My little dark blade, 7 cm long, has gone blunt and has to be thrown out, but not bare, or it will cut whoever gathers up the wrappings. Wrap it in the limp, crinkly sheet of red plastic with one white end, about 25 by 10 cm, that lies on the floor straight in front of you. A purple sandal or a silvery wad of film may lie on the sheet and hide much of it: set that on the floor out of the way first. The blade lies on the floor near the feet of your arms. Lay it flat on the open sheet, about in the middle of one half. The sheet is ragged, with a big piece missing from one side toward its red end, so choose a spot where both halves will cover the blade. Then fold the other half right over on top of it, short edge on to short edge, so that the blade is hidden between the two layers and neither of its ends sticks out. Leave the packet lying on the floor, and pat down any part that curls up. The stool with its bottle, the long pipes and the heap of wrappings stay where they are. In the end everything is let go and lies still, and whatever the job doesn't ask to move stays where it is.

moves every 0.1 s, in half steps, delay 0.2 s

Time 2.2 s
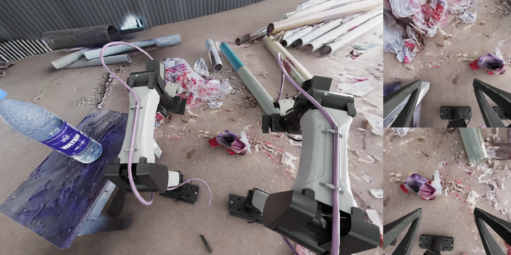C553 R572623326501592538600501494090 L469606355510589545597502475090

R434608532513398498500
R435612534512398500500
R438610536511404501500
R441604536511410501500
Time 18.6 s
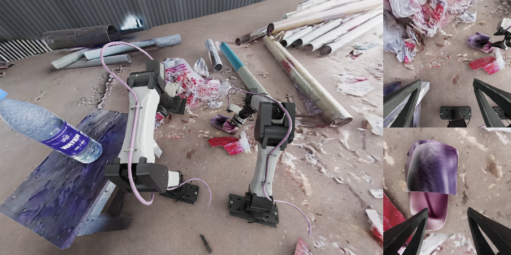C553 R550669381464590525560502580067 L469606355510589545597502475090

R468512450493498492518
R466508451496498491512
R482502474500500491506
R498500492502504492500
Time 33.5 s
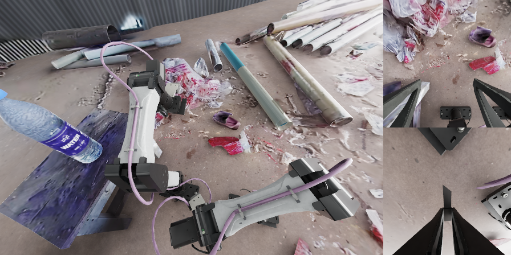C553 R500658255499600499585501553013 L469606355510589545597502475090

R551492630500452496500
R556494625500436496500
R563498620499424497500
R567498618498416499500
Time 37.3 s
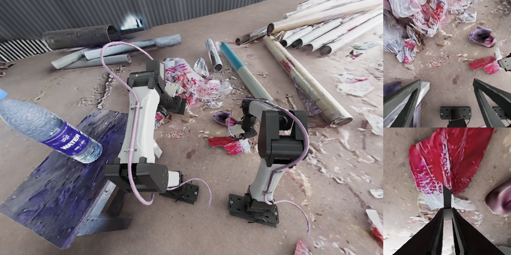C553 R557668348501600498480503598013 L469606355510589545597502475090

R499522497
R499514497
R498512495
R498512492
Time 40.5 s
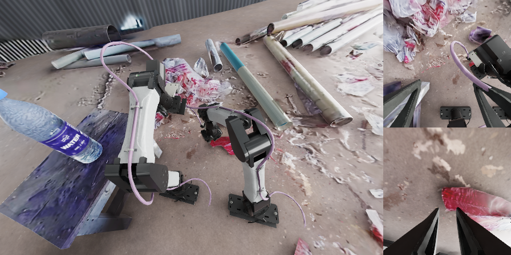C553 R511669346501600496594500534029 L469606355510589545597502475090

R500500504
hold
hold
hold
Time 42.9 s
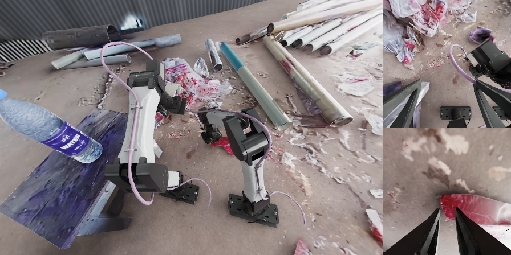C553 R511675346502600498594499533025 L469606355510589545597502475090

R497502498499498502495
R497502496497498501495
R497502496497498501495
R497500496497498501495
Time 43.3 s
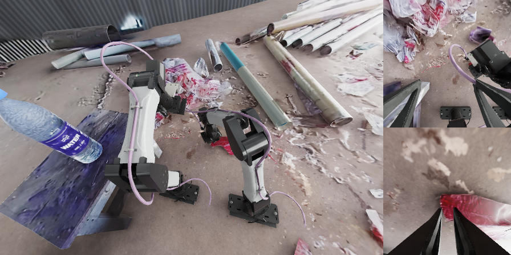C553 R511675347502600498594499533018 L469606355510589545597502475090

R497500498499500502495
R498498499499500502495
R498498499499500502495
R501498498500500500495
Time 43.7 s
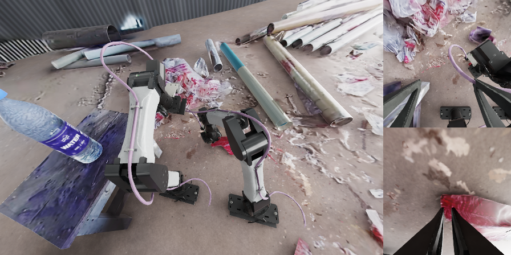C553 R511675347501600498594499534011 L469606355510589545597502475090

R503498499500500500495
R503498499500500500495
R503498499500500500495
R503498499500500500508
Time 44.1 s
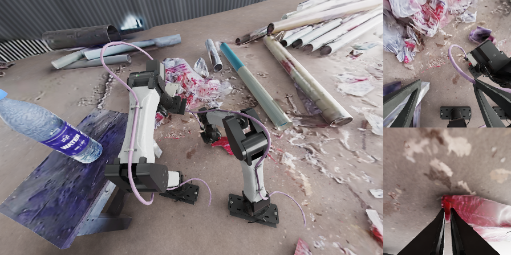C553 R510675347501600498594500534009 L469606355510589545597502475090

hold
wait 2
R505470498511502504500
R508440498523504508500
R518412496533508511500
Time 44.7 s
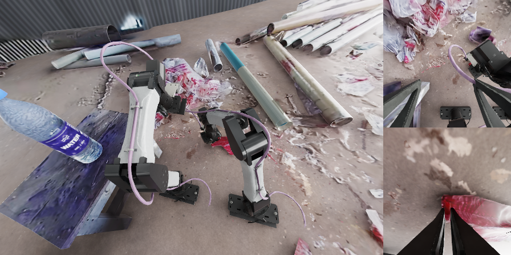C553 R510675347501600498594500534009 L469606355510589545597502475090

R526388503542514515500
R538382514544518524500
R553392516540522534500
R566408514534526537500
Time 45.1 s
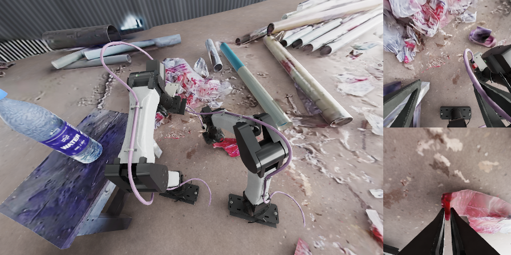C553 R514663343494599512595502532009 L469606355510589545597502475090

R569420509530526537500
R570430507527524538500
R572438506525524537500
R578452505522524535500
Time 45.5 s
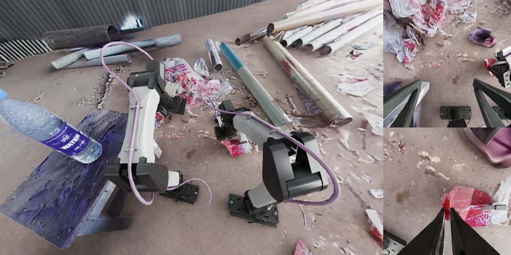C553 R527653343479594526597517516009 L469606355510589545597502475090

R578460505520524534500
R576476504515524534500
R578484505513524535500
R575498505510522535500
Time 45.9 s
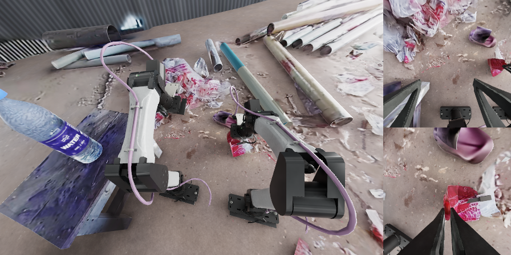C553 R542650342469588535594533499009 L469606355510589545597502475090

R572512506504520537500
R563534503499516538500
R555542504496514539500
R543536506500510537500
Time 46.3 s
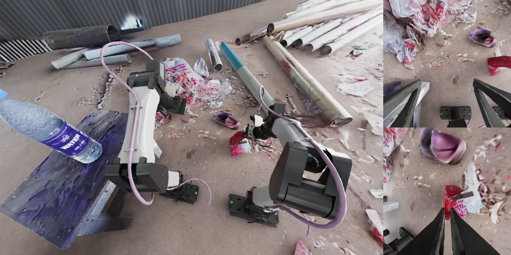C553 R555654341459583539585550483009 L469606355510589545597502475090

R534530510502508533500
R527524513504504530500
R527520517503504527500
R520506518506502517500
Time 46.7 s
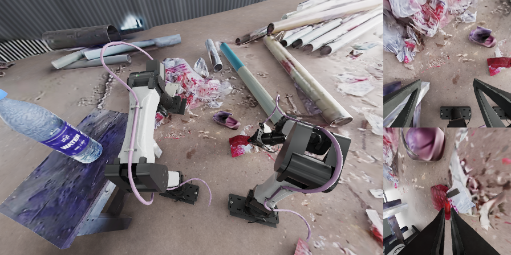C553 R562664339447576537572564473009 L469606355510589545597502475090

R510490515509500509500
R506478515510498503516
R506478515509498500516
R507480513507500499510
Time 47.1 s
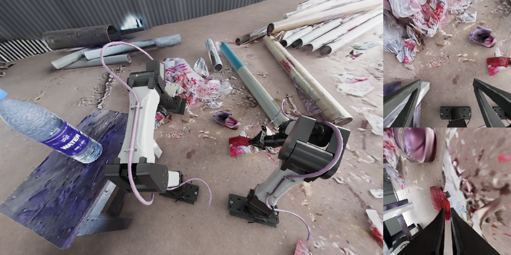C553 R563668340441572538566569472014 L469606355510589545597502475090

R506482510
R505484507
R503486506
R507480499487502481500
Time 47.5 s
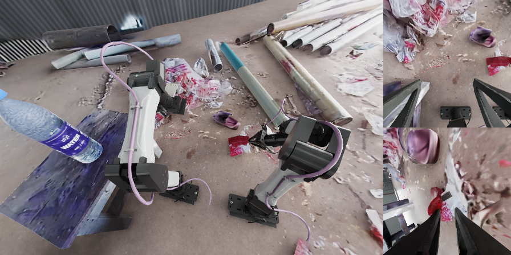C553 R564666341441571539566570473024 L469606355510589545597502475090

R508474493472504464500
R496472500460506445500
R476478505452506434500
R469498506445512430500
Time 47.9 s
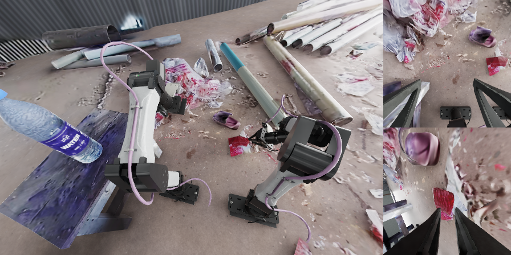C553 R563662342449579534574560470024 L469606355510589545597502475090

R478516502443518427500
R495530497445524426500
R506544494449526428500
R519542486460524445500
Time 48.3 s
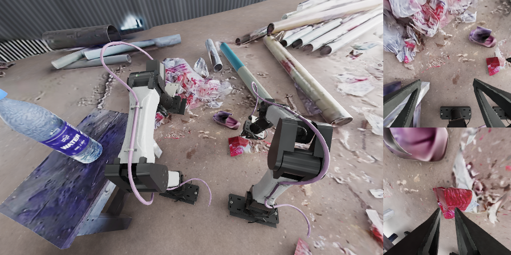C553 R553660347475596513589528464024 L469606355510589545597502475090

R530530483473520462500
R534512485487516474500
R532504493495512481500
R525506496497510485500
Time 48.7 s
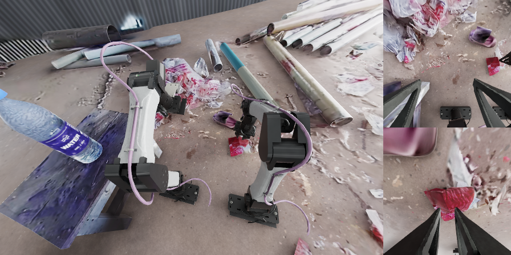C553 R552664345492600499590507457024 L469606355510589545597502475090

R523504497497508485500
R519504499498506487500
R513504498498502492500
R507504499
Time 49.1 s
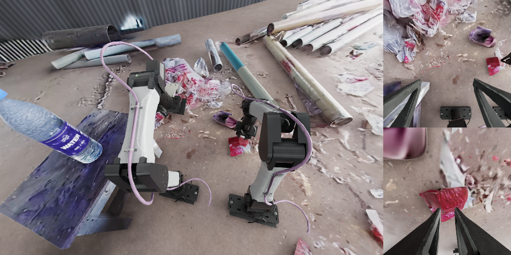C553 R554664345497600498589501454024 L469606355510589545597502475090

R502504501
hold
hold
hold
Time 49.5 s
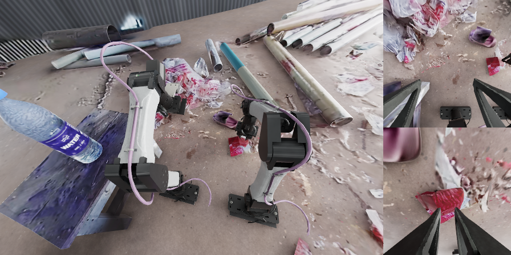C553 R555665345500600497588499453024 L469606355510589545597502475090

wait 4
R499510497
R502522497
R503532495
R502542492
R500546491
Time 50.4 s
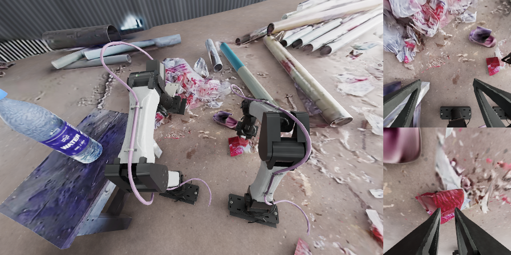C553 R555666346500600498588499453024 L469606355510589545597502475090

R499544493
R498538492
R496530491
R494528490
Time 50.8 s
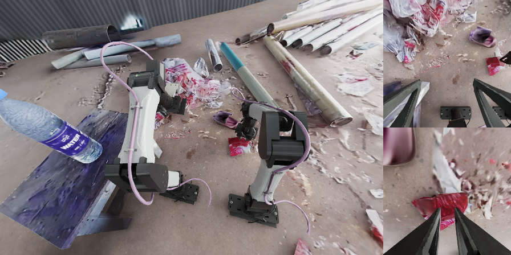C553 R556669346500600499588499453024 L469606355510589545597502475090

R495526488
R495526488
R495524488
R495520488
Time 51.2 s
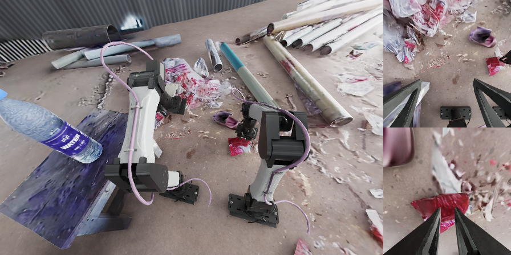C553 R556670346501600499588499452024 L469606355510589545597502475090

R495520488
R495518488
R495516488
R495516488
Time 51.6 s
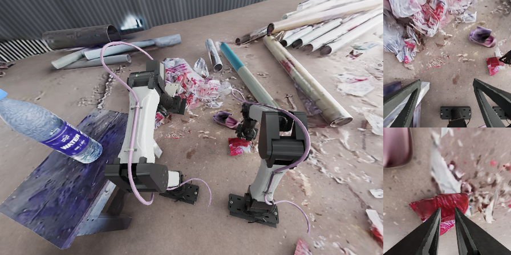C553 R557671346501600500588499452024 L469606355510589545597502475090

R495484488497496501500
R495452488500494500500
R514414478505488498509
R534380468511484497508
R565366458516482495518
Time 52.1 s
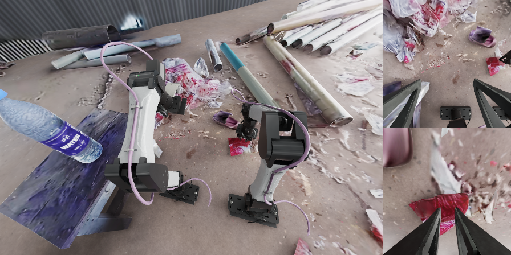C553 R557669345500600499589499454028 L469606355510589545597502475090

R589366456520482493514
R597382449520480493522
R595394445516476493515
R592396446517474494521
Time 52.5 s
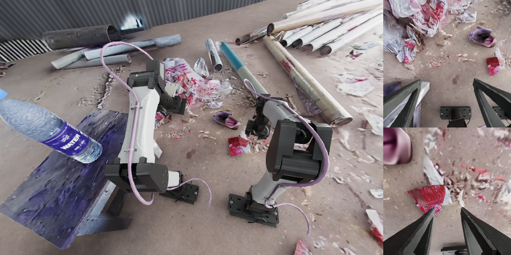C553 R570653339503600507591500458052 L469606355510589545597502475090

R589392451517472494514
R573402461517474494515
R554414466516474495508
R521438480513478498500
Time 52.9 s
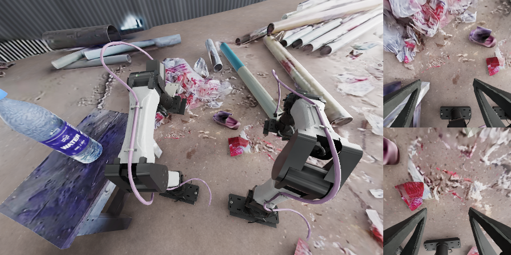C553 R588641330505599512593500463076 L469606355510589545597502475090

R499454490510484499500
R489462499510488499500
R490464501511492497500
R493462505512494495500
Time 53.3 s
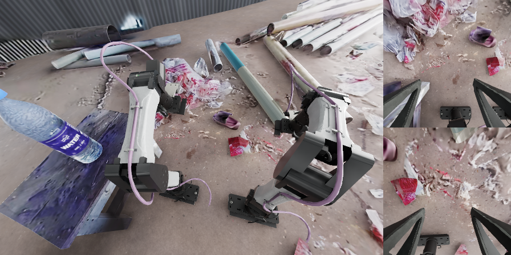C553 R592638327503599513595501469079 L469606355510589545597502475090

R494462503512496495500
R495466504511498497500
R495478504508498498500
R498494503
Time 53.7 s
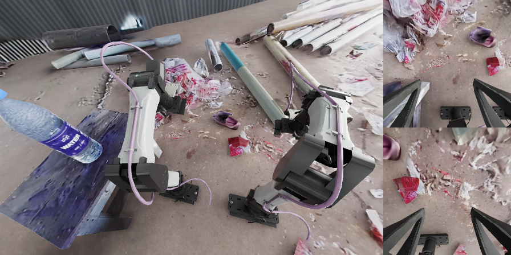C553 R591634327505598517596500471079 L469606355510589545597502475090

hold
R500504500
R500504500
R500504500
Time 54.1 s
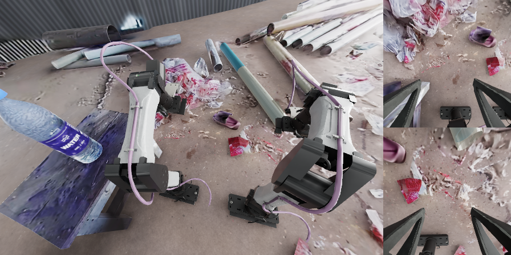C553 R591633328505598519596501472079 L469606355510589545597502475090

R500504500
R500504500
R500504500
R500504500
